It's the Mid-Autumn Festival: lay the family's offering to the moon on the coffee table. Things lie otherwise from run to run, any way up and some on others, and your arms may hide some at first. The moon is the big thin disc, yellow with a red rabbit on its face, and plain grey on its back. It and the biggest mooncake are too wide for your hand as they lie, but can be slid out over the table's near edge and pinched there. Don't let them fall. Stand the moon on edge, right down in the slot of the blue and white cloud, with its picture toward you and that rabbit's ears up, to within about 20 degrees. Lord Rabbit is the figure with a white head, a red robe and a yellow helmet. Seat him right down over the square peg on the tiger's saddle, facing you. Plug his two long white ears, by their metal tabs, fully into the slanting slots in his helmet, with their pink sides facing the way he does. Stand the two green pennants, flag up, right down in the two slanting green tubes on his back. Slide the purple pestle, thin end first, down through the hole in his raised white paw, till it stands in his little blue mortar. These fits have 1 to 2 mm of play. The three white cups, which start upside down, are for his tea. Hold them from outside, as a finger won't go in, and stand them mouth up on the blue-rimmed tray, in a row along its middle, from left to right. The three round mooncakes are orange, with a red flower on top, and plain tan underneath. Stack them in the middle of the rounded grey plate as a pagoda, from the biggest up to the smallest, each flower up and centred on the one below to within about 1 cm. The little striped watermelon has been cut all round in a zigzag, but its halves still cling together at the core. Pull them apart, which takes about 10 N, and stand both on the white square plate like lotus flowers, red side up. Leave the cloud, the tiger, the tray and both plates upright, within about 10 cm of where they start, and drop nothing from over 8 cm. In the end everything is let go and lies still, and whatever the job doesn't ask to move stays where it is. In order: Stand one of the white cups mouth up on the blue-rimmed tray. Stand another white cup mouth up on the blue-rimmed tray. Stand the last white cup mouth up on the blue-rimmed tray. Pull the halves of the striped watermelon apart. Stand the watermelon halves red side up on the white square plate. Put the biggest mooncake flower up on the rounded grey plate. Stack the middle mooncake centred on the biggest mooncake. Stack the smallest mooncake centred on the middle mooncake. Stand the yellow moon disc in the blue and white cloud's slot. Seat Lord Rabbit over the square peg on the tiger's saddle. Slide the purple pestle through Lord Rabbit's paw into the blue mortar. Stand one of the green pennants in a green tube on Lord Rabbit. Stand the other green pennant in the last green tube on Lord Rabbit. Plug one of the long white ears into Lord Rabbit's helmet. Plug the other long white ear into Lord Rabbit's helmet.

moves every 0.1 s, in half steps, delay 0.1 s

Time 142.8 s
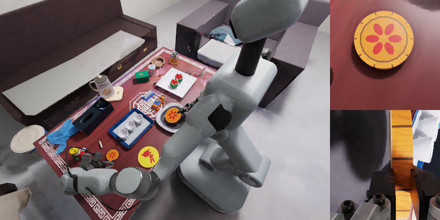C555 R525739404413540470462408487015e670664437 L408738317509586550598500482098e481634267

R501514503
R501514503
R501514503
R501510503
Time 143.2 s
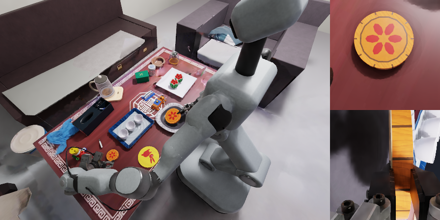C555 R525741404413540470462408487015e669665437 L408738317509586550598500482098e481634267

R501510503
R499508502
R500508500
R501508503
